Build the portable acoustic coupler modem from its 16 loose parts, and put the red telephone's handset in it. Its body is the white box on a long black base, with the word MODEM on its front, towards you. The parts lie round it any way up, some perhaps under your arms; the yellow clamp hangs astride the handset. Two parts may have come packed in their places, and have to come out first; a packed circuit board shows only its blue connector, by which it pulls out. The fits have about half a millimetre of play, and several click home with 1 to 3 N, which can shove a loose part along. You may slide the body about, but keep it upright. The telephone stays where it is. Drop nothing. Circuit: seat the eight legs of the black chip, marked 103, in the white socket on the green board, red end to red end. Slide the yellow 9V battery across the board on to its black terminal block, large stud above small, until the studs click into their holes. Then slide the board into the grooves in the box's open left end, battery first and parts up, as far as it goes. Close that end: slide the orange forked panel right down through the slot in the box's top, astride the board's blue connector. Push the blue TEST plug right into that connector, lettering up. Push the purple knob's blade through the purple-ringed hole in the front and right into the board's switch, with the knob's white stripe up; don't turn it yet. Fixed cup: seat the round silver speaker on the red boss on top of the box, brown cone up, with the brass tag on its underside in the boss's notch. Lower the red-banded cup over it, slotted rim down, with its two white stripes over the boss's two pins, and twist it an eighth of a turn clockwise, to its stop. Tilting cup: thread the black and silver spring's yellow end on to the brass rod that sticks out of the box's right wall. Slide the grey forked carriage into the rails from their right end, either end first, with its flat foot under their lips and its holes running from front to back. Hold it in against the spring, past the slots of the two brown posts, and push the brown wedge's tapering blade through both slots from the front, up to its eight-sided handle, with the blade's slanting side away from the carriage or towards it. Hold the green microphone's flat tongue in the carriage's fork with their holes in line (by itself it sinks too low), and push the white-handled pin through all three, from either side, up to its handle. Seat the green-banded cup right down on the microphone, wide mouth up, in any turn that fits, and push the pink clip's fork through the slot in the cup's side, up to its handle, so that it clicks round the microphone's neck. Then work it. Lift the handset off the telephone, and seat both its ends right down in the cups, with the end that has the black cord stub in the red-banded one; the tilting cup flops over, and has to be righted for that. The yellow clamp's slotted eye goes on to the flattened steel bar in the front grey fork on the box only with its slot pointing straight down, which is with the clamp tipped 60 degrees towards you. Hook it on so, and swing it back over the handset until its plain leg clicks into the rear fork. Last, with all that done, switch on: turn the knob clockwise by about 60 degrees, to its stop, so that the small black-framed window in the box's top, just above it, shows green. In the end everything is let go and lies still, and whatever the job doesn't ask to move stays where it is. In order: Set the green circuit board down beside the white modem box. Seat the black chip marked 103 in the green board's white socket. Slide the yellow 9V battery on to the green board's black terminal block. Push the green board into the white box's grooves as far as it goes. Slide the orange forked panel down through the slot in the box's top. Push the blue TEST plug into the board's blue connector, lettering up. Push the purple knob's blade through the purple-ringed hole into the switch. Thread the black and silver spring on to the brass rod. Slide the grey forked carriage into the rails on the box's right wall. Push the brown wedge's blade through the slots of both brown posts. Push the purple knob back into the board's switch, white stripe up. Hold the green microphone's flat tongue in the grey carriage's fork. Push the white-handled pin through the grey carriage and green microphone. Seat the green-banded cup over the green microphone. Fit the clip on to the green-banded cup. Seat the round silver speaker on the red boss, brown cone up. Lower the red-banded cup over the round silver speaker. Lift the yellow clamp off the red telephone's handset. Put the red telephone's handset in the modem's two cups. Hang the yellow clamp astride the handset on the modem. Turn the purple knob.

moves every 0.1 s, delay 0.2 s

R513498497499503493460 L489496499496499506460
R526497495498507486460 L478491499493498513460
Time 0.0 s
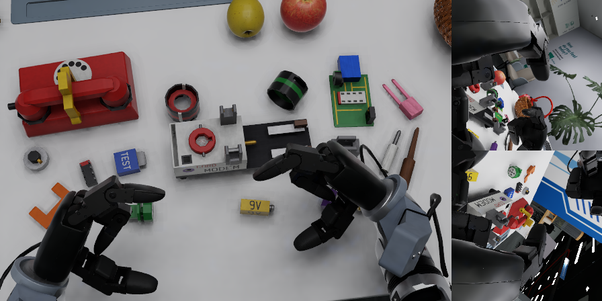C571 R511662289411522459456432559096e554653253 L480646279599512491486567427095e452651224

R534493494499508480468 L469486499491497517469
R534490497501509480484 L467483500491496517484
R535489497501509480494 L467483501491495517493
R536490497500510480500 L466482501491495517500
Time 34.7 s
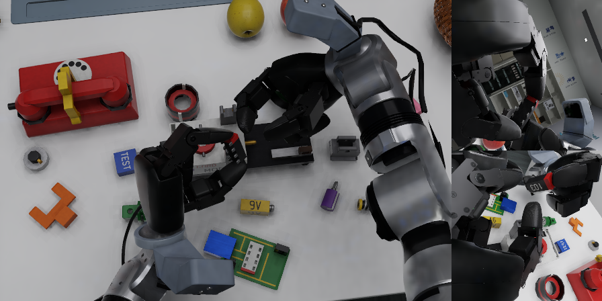C571 R503652312442494419432557545028e542630286 L501652307586500551532579447035e460656244

L504500497
L504500497
L504500497
L503500497
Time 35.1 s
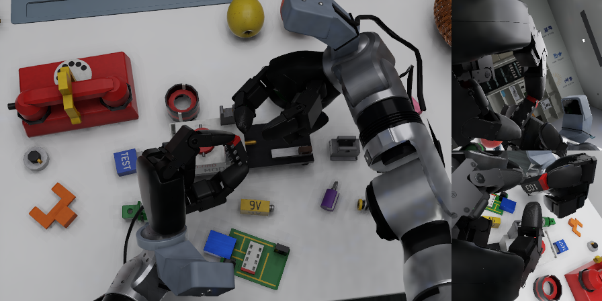C571 R503652312442495419431557545028e542629287 L501652307586499550532579447035e460656245

L502500498
hold
hold
hold
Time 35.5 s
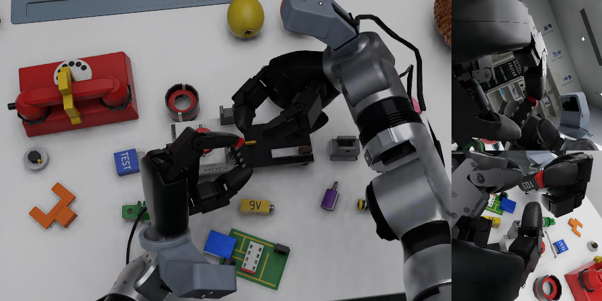C571 R503651312442495418431557545028e542630286 L502652306587498549532578447035e460656244

hold
R497501496
R494501492
R495500493
R496499494
R497500494501500500500
R497501493
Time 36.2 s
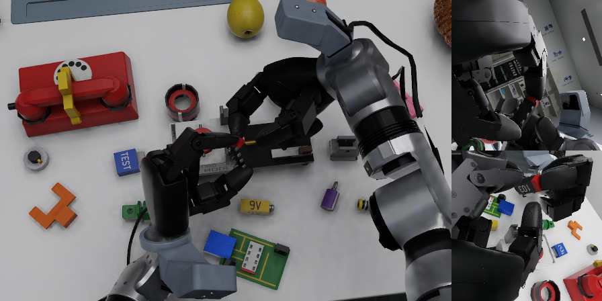C571 R501651310443495418431557545028e544633284 L502652306587498549532578447035e460656244

R498501496
R498501496
R498501495
R498501494
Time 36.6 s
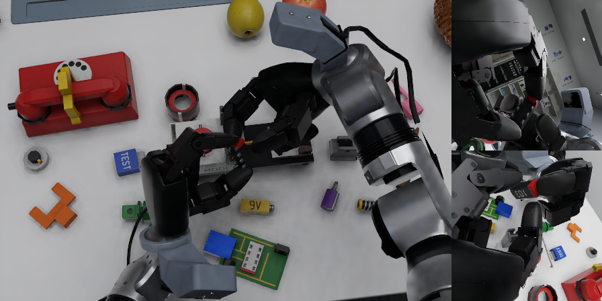C571 R499651308443496418431556545028e545635283 L502652306587498549532578447035e460656244

R498501495
R499501497
hold
hold
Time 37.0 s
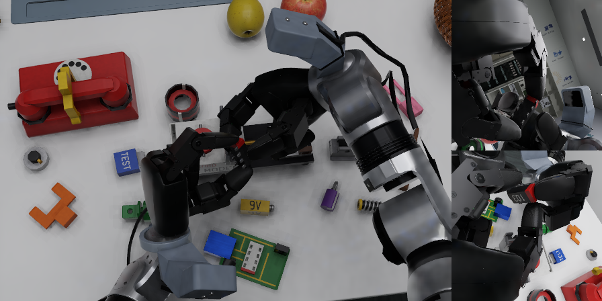C571 R498651306443496418431556545028e545636282 L502652306587498550532578447035e460656244

R502501499
R502502499
hold
hold
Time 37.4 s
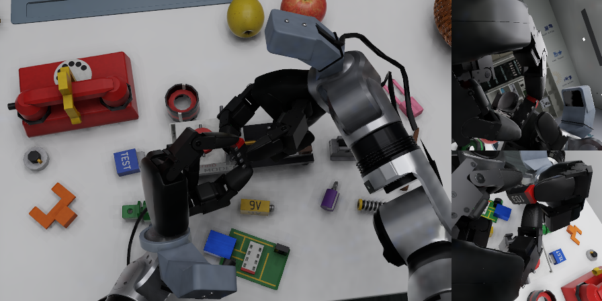C571 R498652306443496418431557545028e545637282 L502652306587498549532578447035e460656244

R501500501500501500470
R501500501500501500470
R500500500500500500480
R500500500500500500488
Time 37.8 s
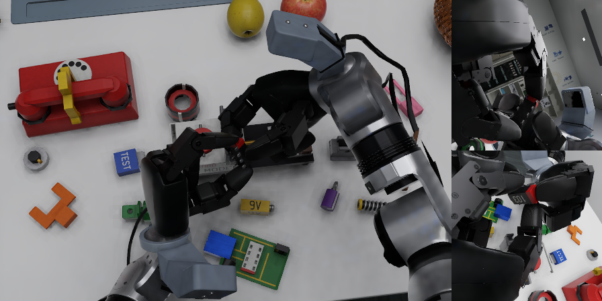C571 R499652306443495418431556545015e545637282 L502652306587498549532578446035e460656244

R500500500500500500488
R500500500500500500488
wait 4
L500500500500500500520
R501500500 L500500500500500500520
L500500500500500500515
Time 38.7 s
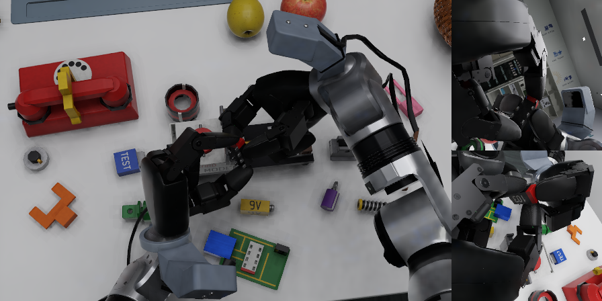C571 R499652306443495418431556545015e546637282 L502652306587498549532578446035e460656244

L500500500500500500511
R505500502 L493500496499500501508
R510500505 L485501492499500502506
R513508502506497499490 L480501490495502508505
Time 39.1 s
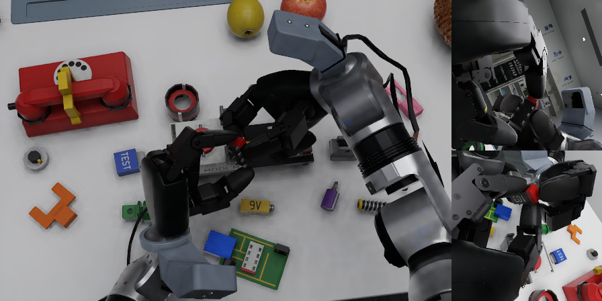C571 R499652306443495418431556545015e546637281 L502652306587499549532578446045e459656243

R513514498512495498490 L478500490492504513505
R513520493518492497490 L479502491490505517505
R513522491521491496490 L481504493490505517505
R512522490522490495490 L479511494489504518505
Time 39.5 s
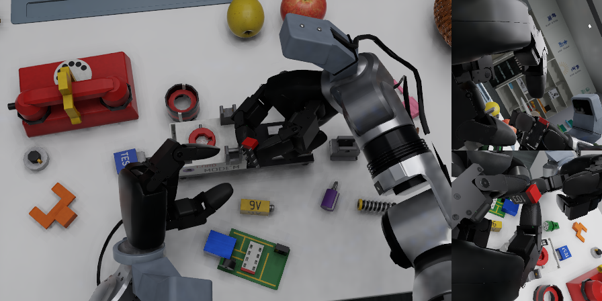C571 R504656305446504416430552548015e548638280 L495654301588516545518576438045e452654237

R511521491522490495490 L476518494489504518505
R510520492521490496490 L473524493490504517505
R509518492520491496490 L472527493490504516505
R507514494515493497490 L477523494492502512505
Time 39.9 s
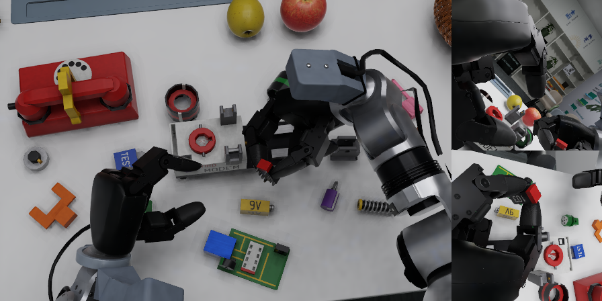C571 R508664301455526415426543552015e552641276 L488660298585540535498568427046e444649232

R506512495514494497490 L476524494493501512500
R506512496514494497490 L474527494493502512500
R507512495514494497490 L470530493493502513500
R507514494516492497490 L479520496496502509500
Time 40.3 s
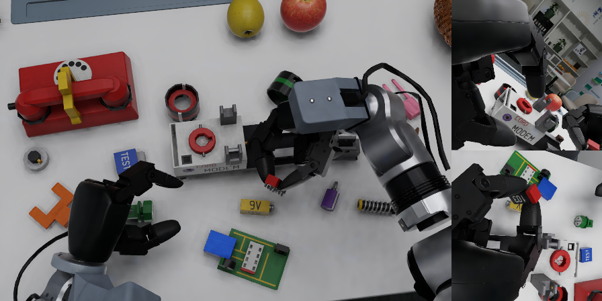C571 R511670299463544418423535553014e556643272 L480671294579556526485558420046e440646232

R508516493519491497490 L489509498498501505500
R508516493521491496490 L495502501
R508515494521491496490 L495500502
R507514495521490496490 L495500502
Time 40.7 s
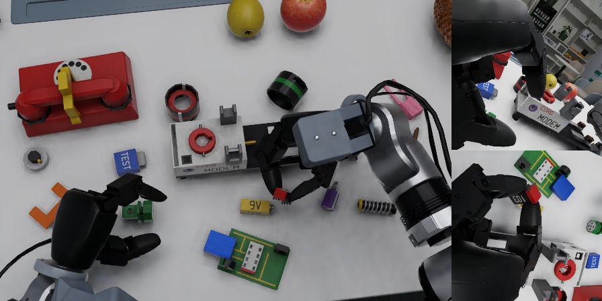C571 R514675296471559425420528553014e558644269 L477675293577560523481555418046e439645232

R506514495521490496490 L495500502
R505513495521490496490 L496499502
R505512495521491496490 L497499502
R505510496521491496490 L498500501
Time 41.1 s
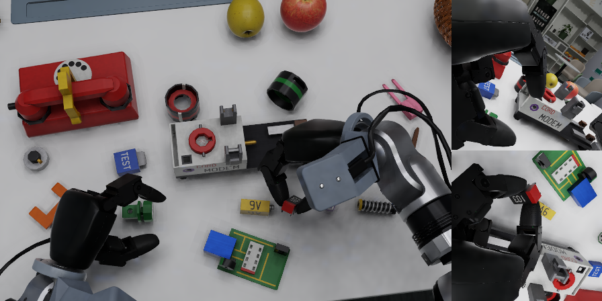C571 R517681294481577439415518550014e562645265 L476675293576561523481554418046e438644232

R504510496521491496490
R503509497521490496490
R503509497521490496490
R502509498521491496490
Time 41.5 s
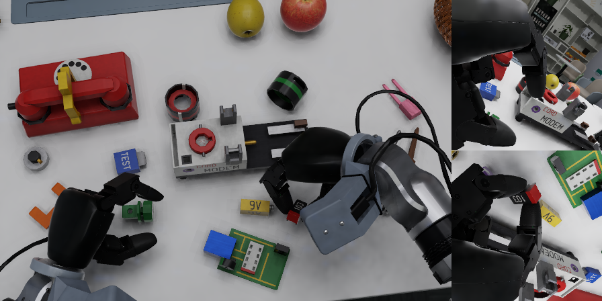C571 R519685293490591459411510544014e565645260 L476675293575562523481554418046e438644232

R502509497520491496490
R501508498520491496490
R502508498520491496490
R501508498520491496490
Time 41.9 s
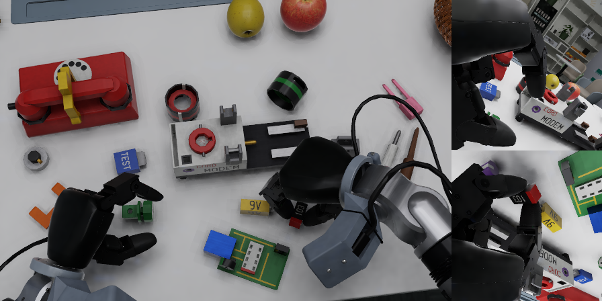C571 R520689293496598482407503536014e567646257 L476675293575562523481554418046e438644232

R501508498520491496490
R500509498520491496490
R501509498520491496490
R501507499514494497490
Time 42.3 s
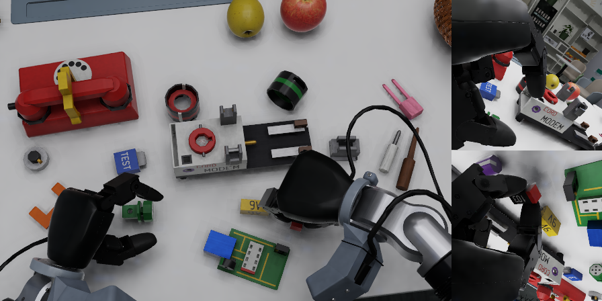C571 R521692294500600509403498525014e568646253 L476675293575561523481554418046e438644232

R501504498507497498490
R500502498
R500502497
R500503497
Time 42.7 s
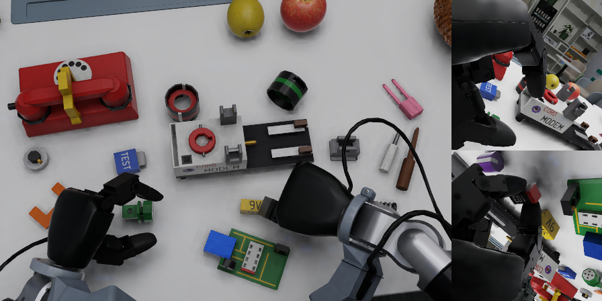C571 R521693295502598519402498521014e568646251 L476675293575561523481554418046e438644232

R500503497
R500502498
R500501498
hold
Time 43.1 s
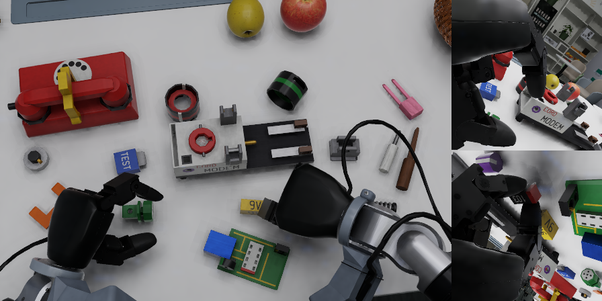C571 R521693294502598519402498521014e568646251 L476675293575561523481554418046e438644232

hold
hold
hold
R500503500
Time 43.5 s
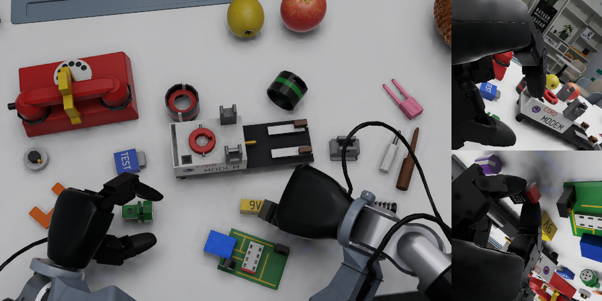C571 R521694294502598519402498521014e568646251 L476675293575561523481554418046e438644232

R500506501500500499490
R501507501
R501507501
R501504501
R500502501
hold
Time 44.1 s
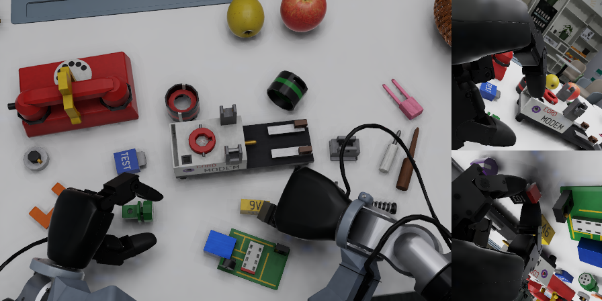C571 R521696294502598518402498521014e567647251 L476675293575561523481554418046e438644232

hold
hold
hold
hold
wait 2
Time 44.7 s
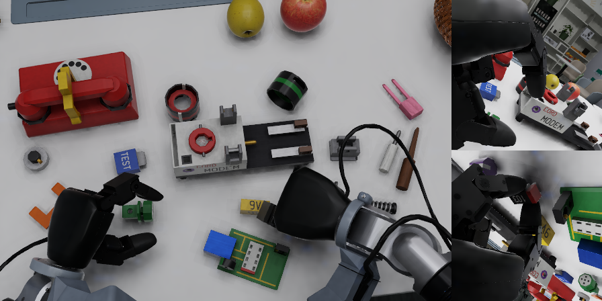C571 R521696294502598518402498521014e567647251 L476675293575561523481554418046e438644232

R500501499500500500519 L500500500500500500487
R500500498499500500519 L500500500500500500487
R500500498499500500516 L500500500500500500491
R500500498499500500511 L500500500500500500495
R499492498499500501508
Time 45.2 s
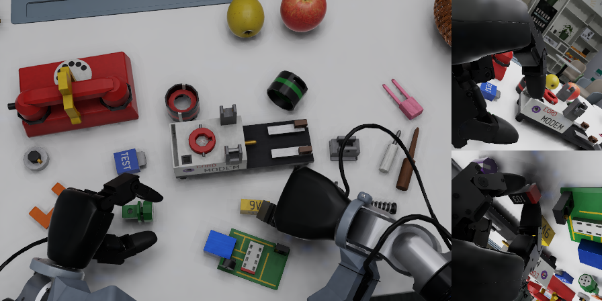C571 R521696294503598518402499521021e567647251 L476675293575561523481554418039e438644232

R499484497499500501507
R498478497495503503506 L515499500503505504500
R498477498491505504505 L530499500505510509500
R498482498491505504505 L532499500504510509500
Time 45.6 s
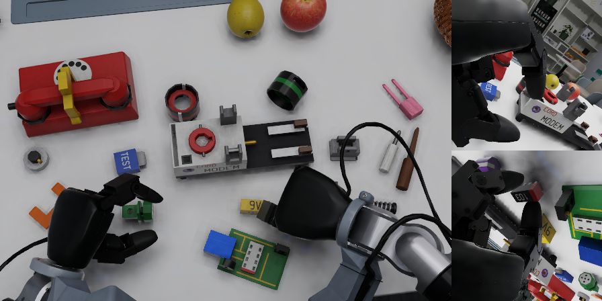C571 R521693293504599517402500522024e568646251 L476675293575562523479555419038e439645233

R500481501488506504505 L534500498504511510500
R501479504486508505500 L537501498505512512500
R501482504488507505500 L532500498504511510500
R505477508487508505500 L532501498504512511500
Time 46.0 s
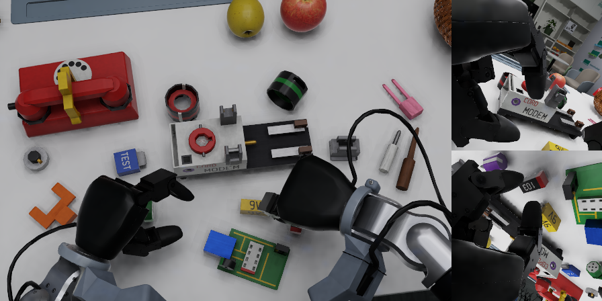C571 R521686293501600501405501531025e569645253 L490674294569571516460556427038e441647236

R509469514485509505500 L536501498505514512500
R507474513488508504500 L529500498504511509500
R509475513488508505500 L525501497504510508500
R513472515488508504500 L524501497504510509500
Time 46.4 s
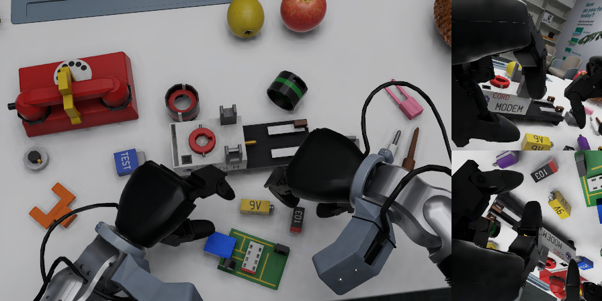C571 R522678296497599487407502538025e570643257 L499674294562577512445554436038e444649240

R514468518488508505500 L527499498505511509500
R516467518488508505500 L525500497504511509500
R519466518487508505500 L524501497504511509500
R521463519487509505500 L524501497504512510500
